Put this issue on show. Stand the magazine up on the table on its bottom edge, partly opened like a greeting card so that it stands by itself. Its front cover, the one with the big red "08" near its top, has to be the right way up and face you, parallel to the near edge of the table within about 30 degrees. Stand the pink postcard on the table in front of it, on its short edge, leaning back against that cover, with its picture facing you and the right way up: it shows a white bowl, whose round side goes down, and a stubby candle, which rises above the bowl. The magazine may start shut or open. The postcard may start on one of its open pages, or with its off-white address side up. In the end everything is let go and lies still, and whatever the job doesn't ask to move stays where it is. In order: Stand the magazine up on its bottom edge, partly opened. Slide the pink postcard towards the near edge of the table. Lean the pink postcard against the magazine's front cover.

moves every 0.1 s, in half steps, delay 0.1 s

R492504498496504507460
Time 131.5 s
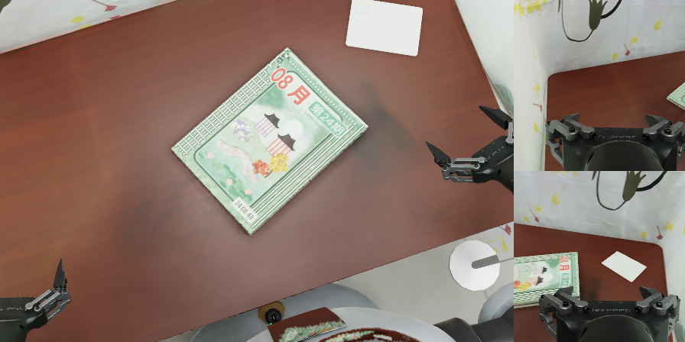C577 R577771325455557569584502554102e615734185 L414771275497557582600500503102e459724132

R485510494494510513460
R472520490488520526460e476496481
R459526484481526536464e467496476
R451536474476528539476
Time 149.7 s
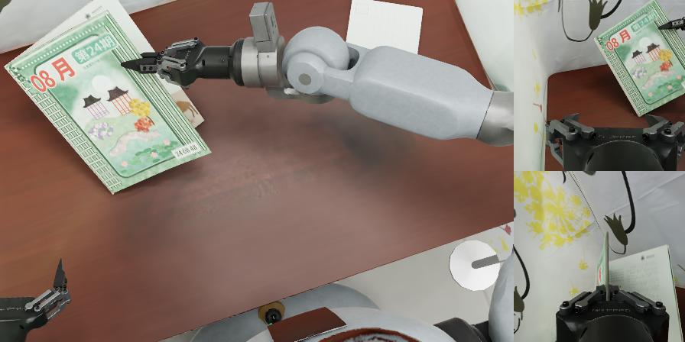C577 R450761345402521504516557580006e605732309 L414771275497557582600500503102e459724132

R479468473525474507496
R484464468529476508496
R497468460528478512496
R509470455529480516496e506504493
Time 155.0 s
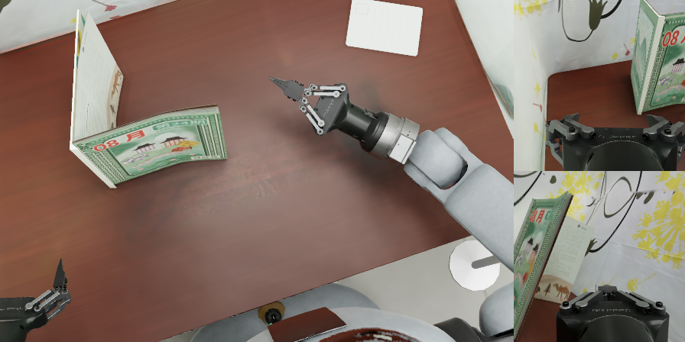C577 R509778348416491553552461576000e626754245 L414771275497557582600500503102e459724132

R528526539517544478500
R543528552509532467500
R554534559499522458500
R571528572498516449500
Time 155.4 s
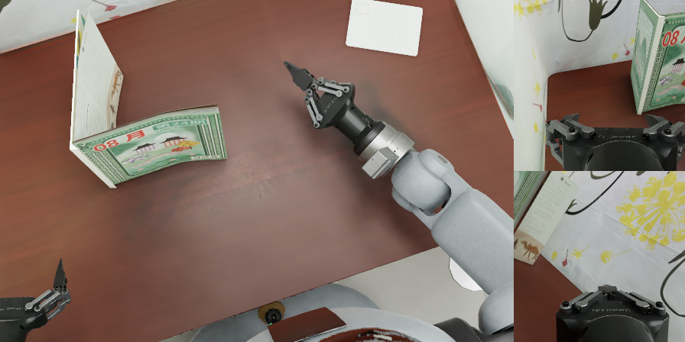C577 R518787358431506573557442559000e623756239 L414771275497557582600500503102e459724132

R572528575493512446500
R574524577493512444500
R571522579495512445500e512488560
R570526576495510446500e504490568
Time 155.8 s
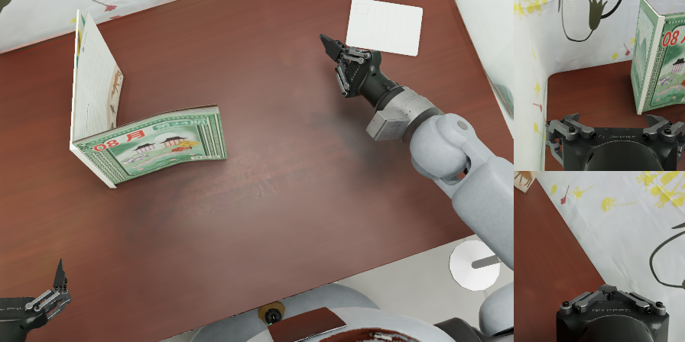C577 R534795374449538577534427559000e628752249 L414771275497557582600500503102e459724132

R569528578493512446500
R570534576493512446500
R563532572493510450500
R547542553494508463500
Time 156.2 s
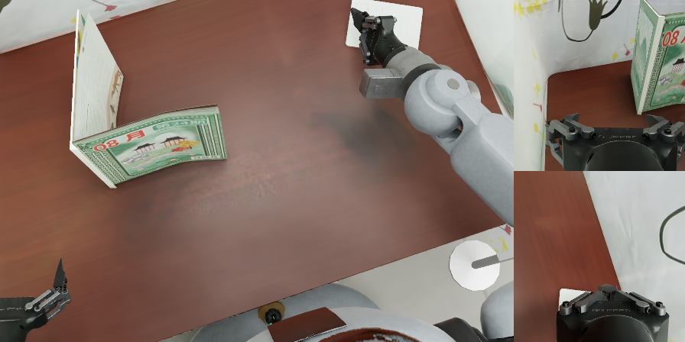C577 R549802389475558577509422562000e627750263 L414771275497557582600500503102e459724132

R531548536496504476500e468516526
R515548513497502489500e470524498
R502536501
R501518498
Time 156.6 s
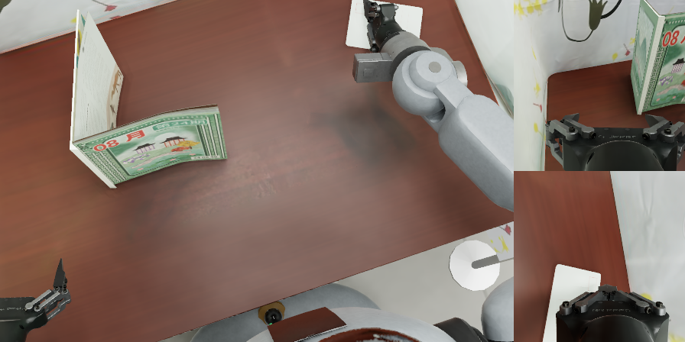C577 R553809394483561577503422562000e623752269 L414771275497557582600500503102e459724132

R501508498
hold
hold
R496506499
R492508500
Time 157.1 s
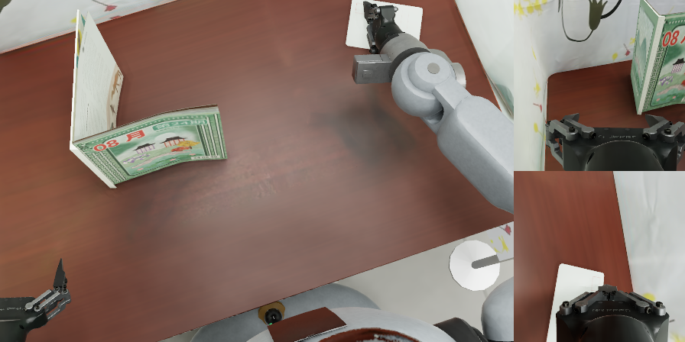C577 R553810394483561577502422562000e621753268 L414771275497557582600500503102e459724132

R490510499
R491506502e482516491
R495506503e479518486
R501512498
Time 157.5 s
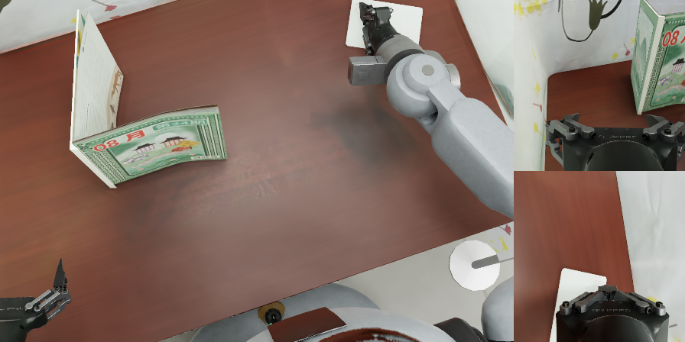C577 R551812394482561577502422562000e619754267 L414771275497557582600500503102e459724132

R504512499
R502512501
R500510500
R500508500e484514485
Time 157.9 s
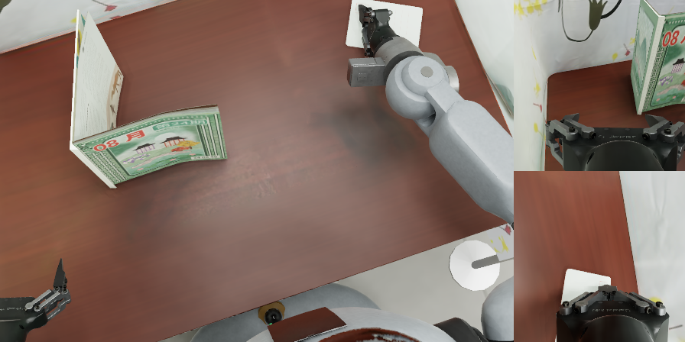C577 R551814394483561577502422563000e617756266 L414771275497557582600500503102e459724132

R501510498e480516484
R501514498
R503516497
R500500500500500500500
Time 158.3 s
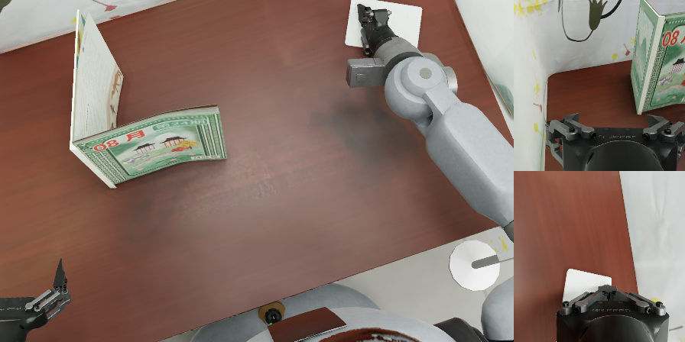C577 R551815395482560578502421561000e615758264 L414771275497557582600500503102e459724132

R500500500
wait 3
R506502485
R513502470
R521504450
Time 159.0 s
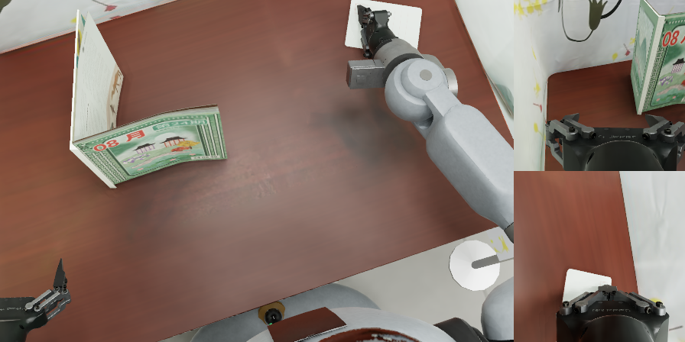C577 R551814392482560578502421561000e616758262 L414771275497557582600500503102e459724132

R527504435e525498434
R523504442e516502438
R521504441
R521504433
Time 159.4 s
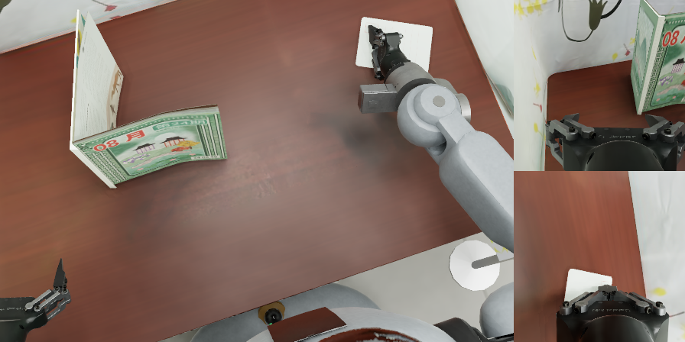C577 R556814381482560578502421561000e621757251 L414771275497557582600500503102e459724132

R526506432
R526506432e518488430
R527506429e513488425
R524506432
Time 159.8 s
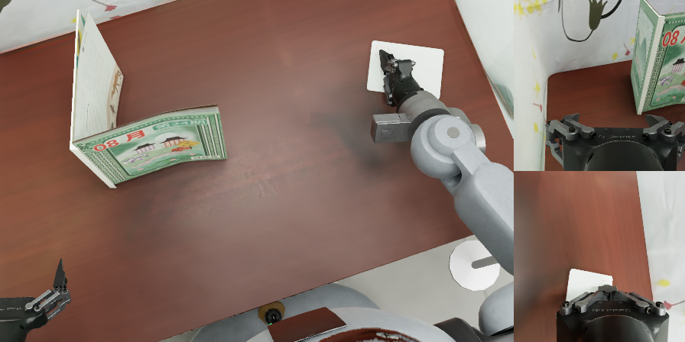C577 R561815368482560578502421561000e626754239 L414771275497557582600500503102e459724132

R524506432
R527506429
R524506430e512476431
R524508430e506474429
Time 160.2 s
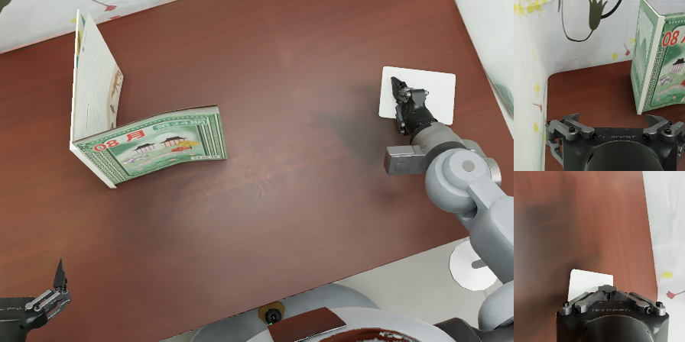C577 R566815355482560578502421561000e629749226 L414771275497557582600500503102e459724132

R525508428
R526506432
R524506430
R527506427
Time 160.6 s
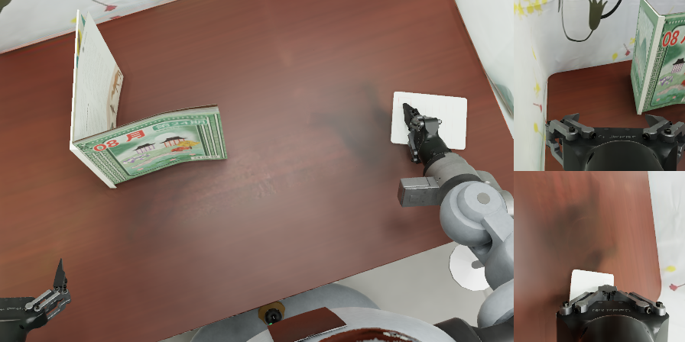C577 R571815342482559578502421561000e632742214 L414771275497557582600500503102e459724132

R526506431e505458439
R526506431e503456440
R527506429
R526506432
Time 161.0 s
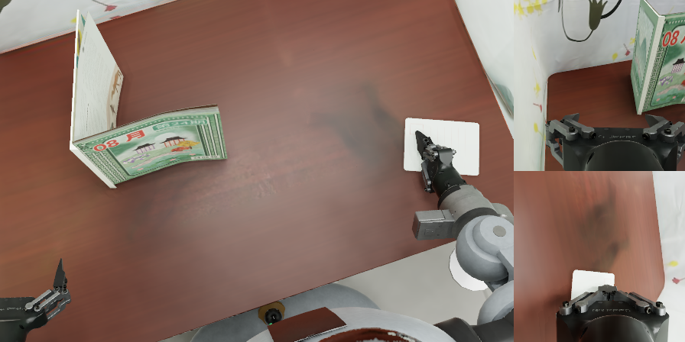C577 R576815329482559578502421561000e633733202 L414771275497557582600500503102e459724132

R526506431
R527506427
R526506431
R526508431
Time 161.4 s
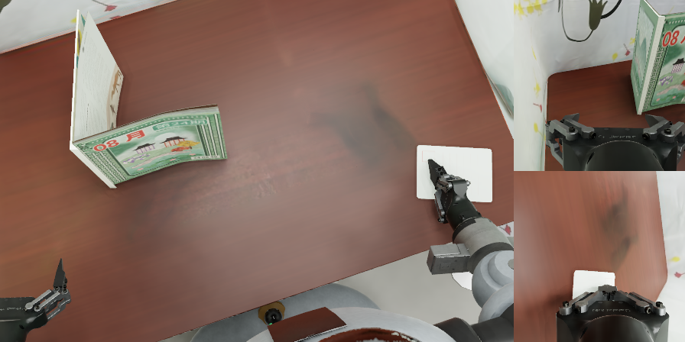C577 R581815316482559578502421561000e634722193 L414771275497557582600500503102e459724132

R527508429
R526508431
R524508438
R522506446
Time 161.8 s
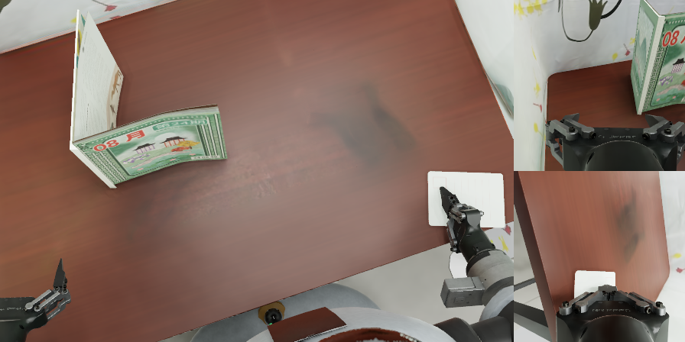C577 R585815304482559578503421561000e634713187 L414771275497557582600500503102e459724132

R519506456
R517506463
R515506471
R510508478
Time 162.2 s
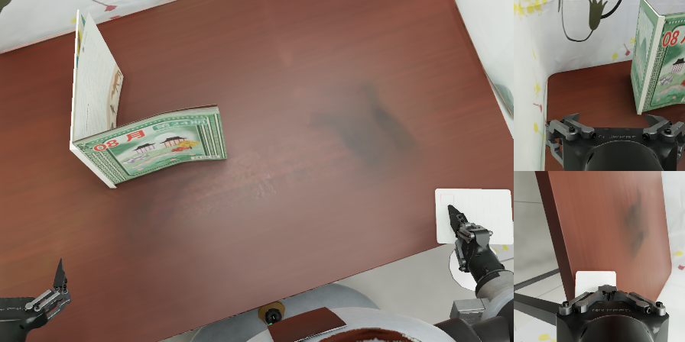C577 R588815297482560578503421561000e634707184 L414771275497557582600500503102e459724132

R509508482
R510506480
R510506480
R507506481
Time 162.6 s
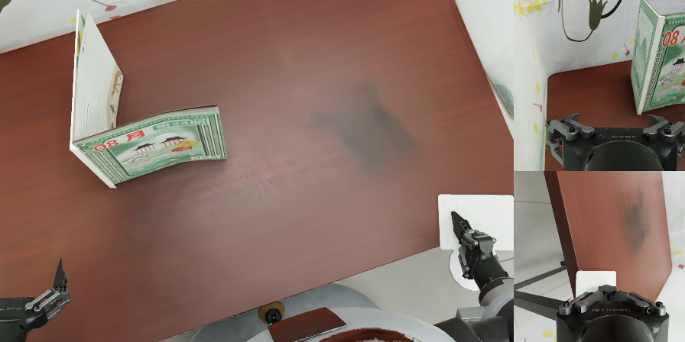C577 R589815295482560578503421561000e633705183 L414771275497557582600500503102e459724132

R507506483
R507506481
R506506485
R505506491
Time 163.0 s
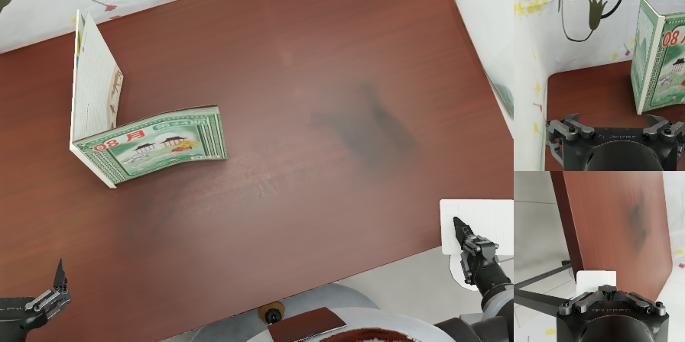C577 R590815293482560578503421561000e633703182 L414771275497557582600500503102e459724132

R504506495
R504506495
R504506495
R500500500
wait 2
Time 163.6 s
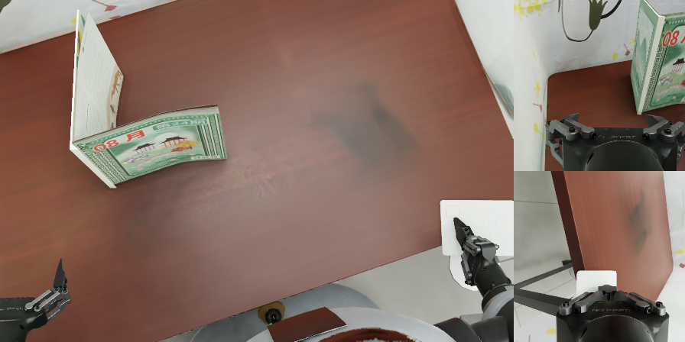C577 R590815293482560578502421561000e633703182 L414771275497557582600500503102e459724132

hold
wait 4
R498500506
R496502513
R495502517
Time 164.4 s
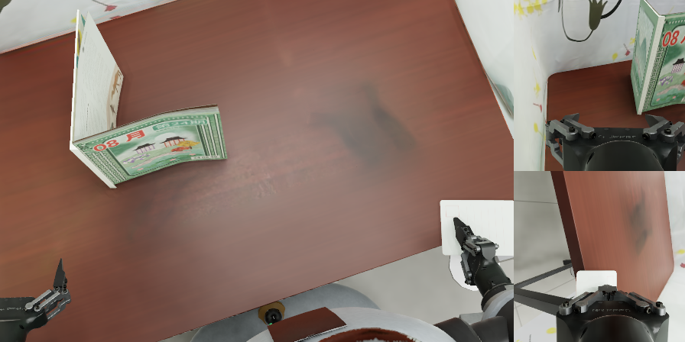C577 R589815294482560578502421562000e633704182 L414771275497557582600500503102e459724132

R493502517
R495492509502500501500
R498482501
R509470482509508498532
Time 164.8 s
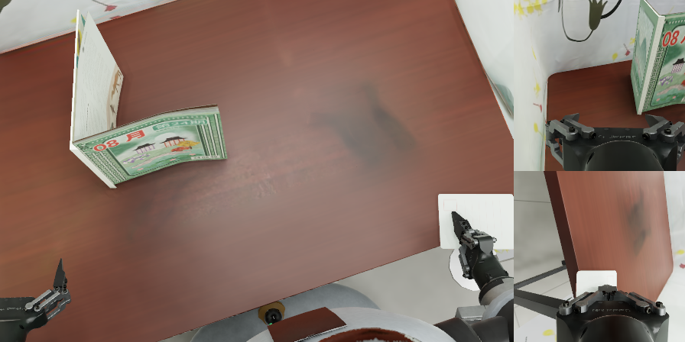C577 R589814295482561578502421562000e631704181 L414771275497557582600500503102e459724132

R518462472518514495532
R531478442527526493525
R542488427536536490508
R546504411536540490500
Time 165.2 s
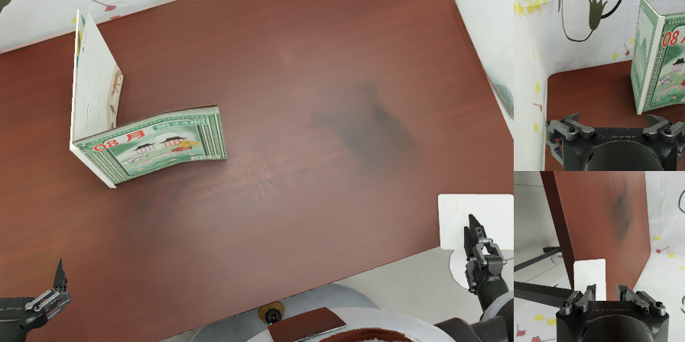C577 R596807285501543590506410543032e621703173 L414771275497557582600500503102e459724132

R545502417539540488500e418548468
R535518437541532489500e442582498
R516536459543520489500
R510544495536510492500
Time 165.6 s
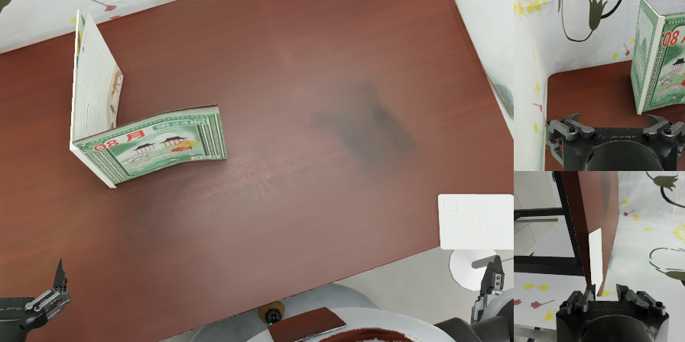C577 R603809272524512596505401511032e606715169 L414771275497557582600500503102e459724132

R508548517527504493500e493608554
R513526541518500495500e526570553
R505512554505496497500
R506496545
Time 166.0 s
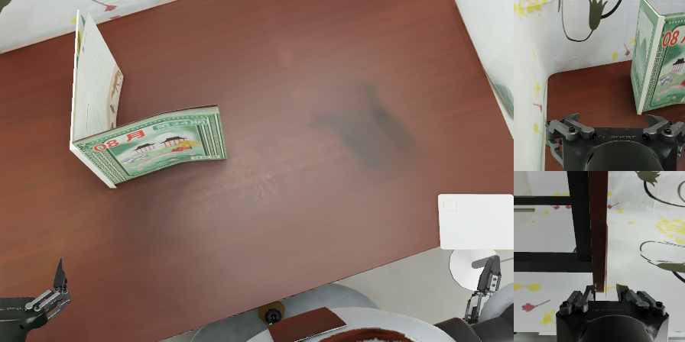C577 R606817278526501597501400500032e604730175 L414771275497557582600500503102e459724132

R505490535
R502492521504500501468e522508517
R499492512504500501468e519506514
R491494508504498501480
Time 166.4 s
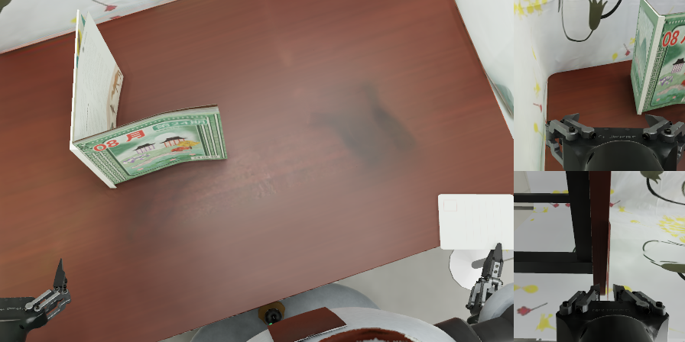C577 R607816282526501596502400500002e607732178 L414771275497557582600500503102e459724132

R496494505
R496496505
R496496505
R497496503
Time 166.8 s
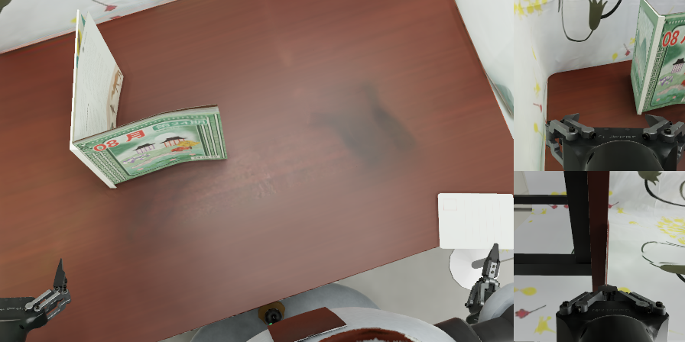C577 R607816282526500597502400499001e608732178 L414771275497557582600500503102e459724132

hold
hold
hold
hold
R500488500
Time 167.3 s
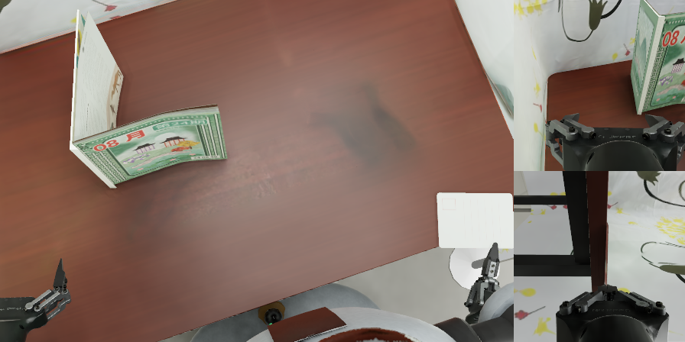C577 R606816282526499597502400499001e608731178 L414771275497557582600500503102e459724132

R500478500
R489464501498496499500
R478454504498490501500
R443458511495476509500e564454510
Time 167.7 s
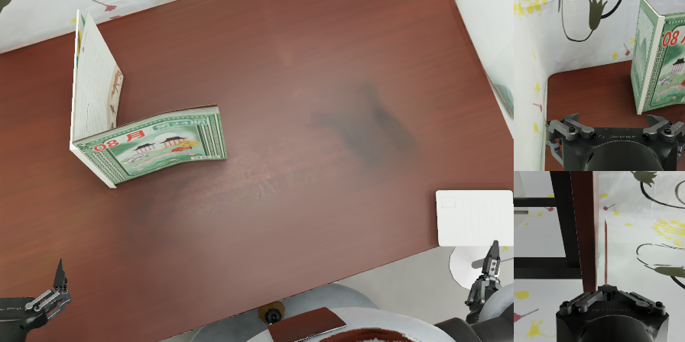C577 R604809283523500597503400499001e612727178 L414771275497557582600500503102e459724132

R414466517494462515500e580456525
R386476521491452518500
R373482524490448520500
R368482525490446522500
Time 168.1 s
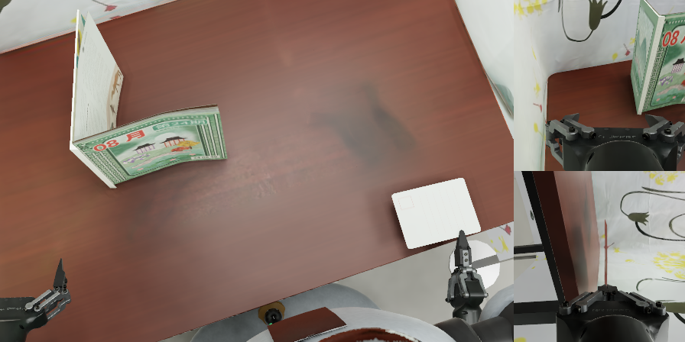C577 R582804288490507599515402509001e626721184 L414771275497557582600500503102e459724132

R369484527490444522500
R373482528490446522500
R378482525486450521500
R388482520473458521500
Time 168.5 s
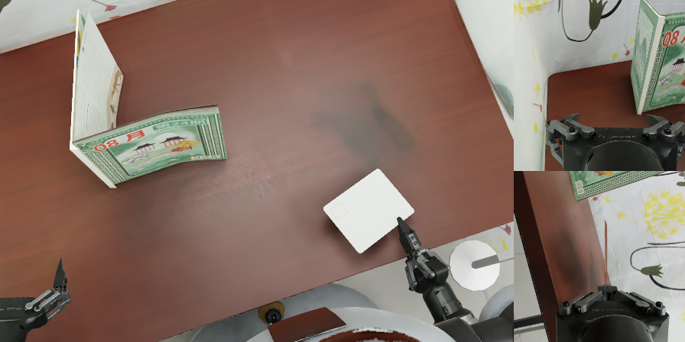C577 R556802292452513587524407527001e640720199 L414771275497557582600500503102e459724132

R401482518465464521500
R406478515461466520500
R411480514458468517500
R412476516460468518500
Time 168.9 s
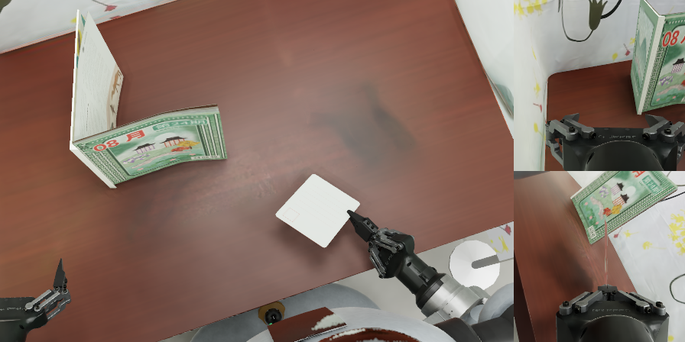C577 R536801295430529565526425561001e647720214 L414771275497557582600500503102e459724132

R412476516459468519500
R413480519458468517500
R414482517458468517500
R415482519460468518500e470570568
